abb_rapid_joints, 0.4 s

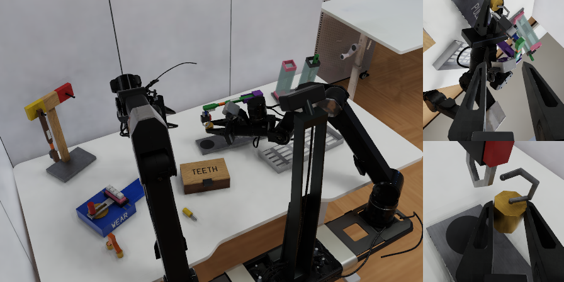R joints 32 130 -59 -60 10 -17, 458 -4 63, 72 66 -20, 69 -68 24, 28. L joints -9 112 -104 45 -44 -82, 401 149 190, 30 -75 -60, 73 -23 65, 35. Camera -504 504 922, 68 -36 -65, -48 -88 -1
T_ROB_R: MoveAbsJ [32.4,130.2,-58.6,-60.5,10.2,-17.0], vmax, fine, tool0;
T_ROB_R: g_MoveTo 27.9;
T_ROB_L: MoveAbsJ [-8.6,111.6,-104.3,45.2,-43.8,-81.6], vmax, fine, tool0;
T_ROB_L: g_MoveTo 35.2;

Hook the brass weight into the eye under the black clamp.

T_ROB_R: MoveAbsJ [32.8,130.2,-58.9,-60.7,10.2,-16.7], vmax, fine, tool0;
T_ROB_R: g_MoveTo 15.1;
T_ROB_L: g_MoveTo 36.5;
